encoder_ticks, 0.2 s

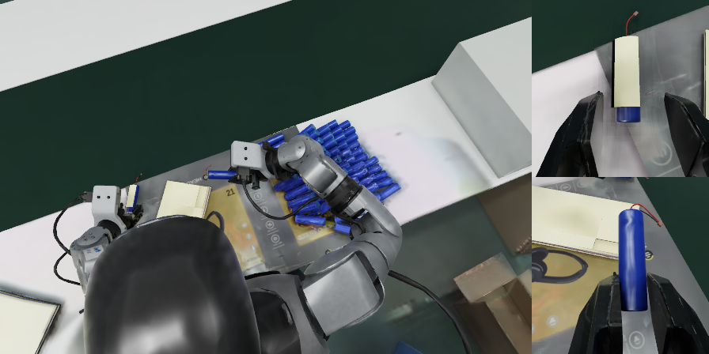R joints -25 -40 15 -11 13 32 55, 287 -76 98, 29 75 -59, 94 -33 5, 18. L joints -20 21 4 -8 10 59 -36, 331 165 22, 64 -29 -71, -39 -92 2, 44. Camera 8 -55 764, 35 -12 -93, -36 -93 -2
1766,1596,2217,1920,2196,2413,2678,18,1820,2281,2098,1954,2157,2722,1637,44

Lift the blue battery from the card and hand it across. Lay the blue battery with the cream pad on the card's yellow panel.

1766,1596,2217,1920,2196,2413,2678,0,1807,2273,2097,2002,2159,2682,1652,40
